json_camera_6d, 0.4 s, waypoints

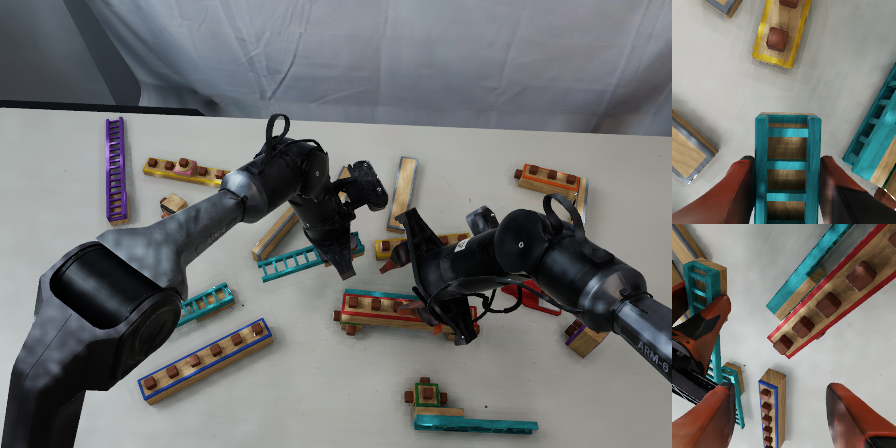R 83 80 668, -47 27 84, 42 90 -5, 44. L 6 34 795, 24 46 86, 35 78 -52, 31. Camera 758, 0 -55 -83
{"right": {"position": [0.083, 0.080, 0.668], "rotation": [0.773, -0.330, 0.541, 0.424, 0.904, -0.055], "gripper": 0.044}, "left": {"position": [0.006, 0.034, 0.795], "rotation": [0.907, -0.421, -0.028, 0.347, 0.782, -0.517], "gripper": 0.031}}

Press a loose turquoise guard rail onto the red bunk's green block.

{"right": {"position": [0.095, 0.076, 0.680], "rotation": [0.872, 0.163, 0.462, 0.052, 0.907, -0.419], "gripper": 0.045}, "left": {"position": [0.005, 0.035, 0.796], "rotation": [0.906, -0.423, -0.029, 0.346, 0.777, -0.526], "gripper": 0.000}}
